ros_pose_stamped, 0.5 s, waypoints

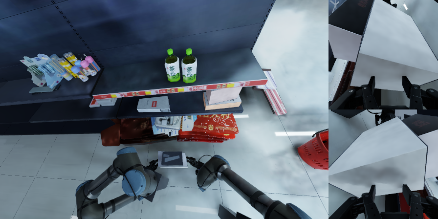R 296 130 147, 12 97 -22, 31 17 94, 61. L 158 408 147, 84 -46 -29, -40 -16 -90, 60. Camera 121 39 1493, 42 35 -84, 38 -90 -19
right_pose: {position: {x: 0.2964, y: 0.1297, z: 0.1469}, orientation: {x: -0.159, y: -0.764, z: -0.623, w: 0.052}}
right_gripper: {position: 0.0610}
left_pose: {position: {x: 0.1579, y: 0.4083, z: 0.1470}, orientation: {x: -0.519, y: 0.612, z: -0.557, w: 0.213}}
left_gripper: {position: 0.0603}

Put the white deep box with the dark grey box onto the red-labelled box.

right_pose: {position: {x: 0.2882, y: 0.1409, z: 0.1716}, orientation: {x: -0.162, y: -0.760, z: -0.628, w: 0.047}}
right_gripper: {position: 0.0602}
left_pose: {position: {x: 0.1621, y: 0.4099, z: 0.1729}, orientation: {x: -0.508, y: 0.616, z: -0.567, w: 0.203}}
left_gripper: {position: 0.0599}
